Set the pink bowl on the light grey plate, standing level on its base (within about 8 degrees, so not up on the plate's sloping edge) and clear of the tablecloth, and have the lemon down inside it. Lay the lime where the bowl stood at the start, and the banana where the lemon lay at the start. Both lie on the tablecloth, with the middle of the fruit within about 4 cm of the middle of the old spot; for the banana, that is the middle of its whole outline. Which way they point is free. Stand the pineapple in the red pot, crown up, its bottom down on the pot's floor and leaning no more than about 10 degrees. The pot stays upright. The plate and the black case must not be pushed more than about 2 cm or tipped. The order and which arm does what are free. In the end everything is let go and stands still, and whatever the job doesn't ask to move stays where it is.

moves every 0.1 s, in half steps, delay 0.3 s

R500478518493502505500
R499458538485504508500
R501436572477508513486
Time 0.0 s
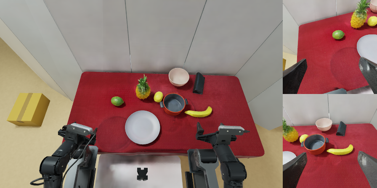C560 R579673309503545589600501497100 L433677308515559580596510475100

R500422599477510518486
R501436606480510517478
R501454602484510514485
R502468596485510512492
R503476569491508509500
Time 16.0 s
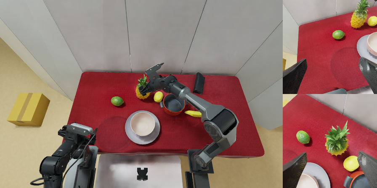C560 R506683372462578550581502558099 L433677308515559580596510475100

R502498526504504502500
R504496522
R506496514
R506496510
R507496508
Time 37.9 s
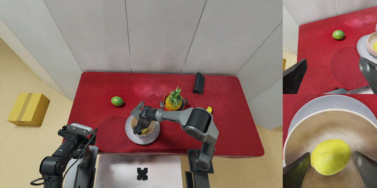C560 R501721325491599508566500575085 L433677308515559580596510475100

R458456555502480517500
R453472561505478516505
R450486562505478516505
R444492568509476518500
R455492556508482515500
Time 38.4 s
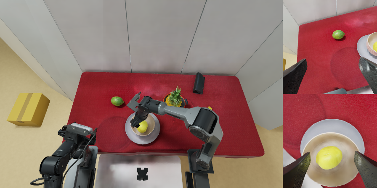C560 R494711333481598509557503582088 L433677308515559580596510475100

R452492558510482516500
R446494564511482517500
R439496574515478519500
R451494560514484516500
R451496560514484516500
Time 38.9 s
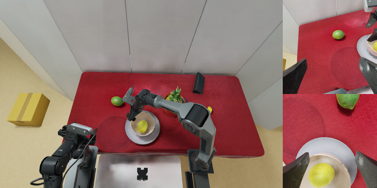C560 R485712344472595510544504590090 L433677308515559580596510475100

R449498564514486516500
R446500564516484517500
R453498561515486515500
R467494542511492510500
R474494534509494509500
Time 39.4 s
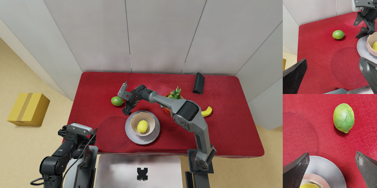C560 R475715355462592514533499594090 L433677308515559580596510475100

R475498530507496508500
R475498530507496508500
R476498528507498508500
R480496526505498507500
R483494525505498507500
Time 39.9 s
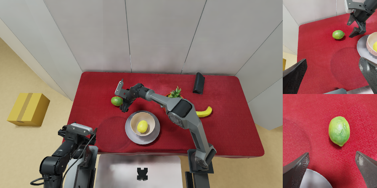C560 R469718361458589516527495596090 L433677308515559580596510475100

R484492523505498507500
R484492523505500507500
R484490523505500507500
R488488519503500506500
R492486516503500506500
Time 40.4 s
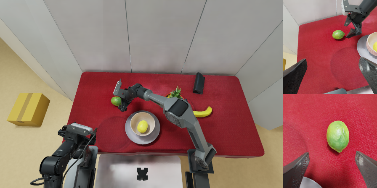C560 R467720363457589517526494596090 L433677308515559580596510475100

R495484513503500506500
R495484513502502505500
R496484512
R496486512
R497488510
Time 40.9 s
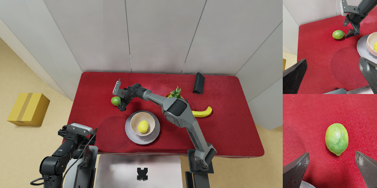C560 R465721364456588518525493596090 L433677308515559580596510475100

R499492506
R499496502
hold
hold
R490516511503494499500
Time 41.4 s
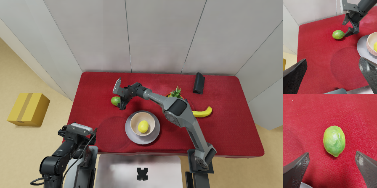C560 R465719365454587519527493596090 L433677308515559580596510475100

R480536521505492498500
R469558525505492498500
R466572523504494497500
R468568519
R471558517
R476544512
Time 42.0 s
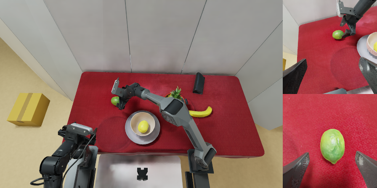C560 R461727369454587519523491597090 L433677308515559580596510475100

R478536509
R484522505502500501460
R491512500500500500460
R495504497501500498460
R495500497503500499460
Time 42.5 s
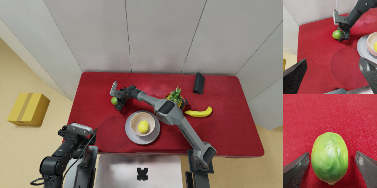C560 R457736372454587519523491597077 L433677308515559580596510475100

R496502495501500498460
R497502494500500500460
R496502495500500500460
R500480496
R504458497
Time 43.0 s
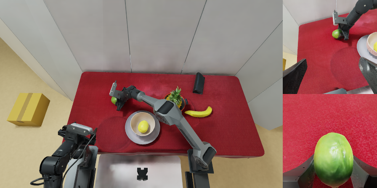C560 R456736372454587519523491597052 L433677308515559580596510475100

R504438497
R504420497
R501438498
R501460498
R501480498
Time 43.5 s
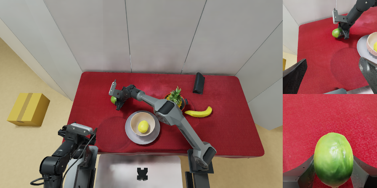C560 R456729371454587519523491597052 L433677308515559580596510475100

R503490499
R503490499
R503490499
R502490501
R502492501
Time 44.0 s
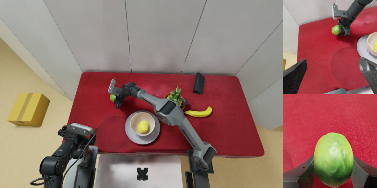C560 R456727371454587519523491597052 L433677308515559580596510475100

hold
hold
hold
hold
hold
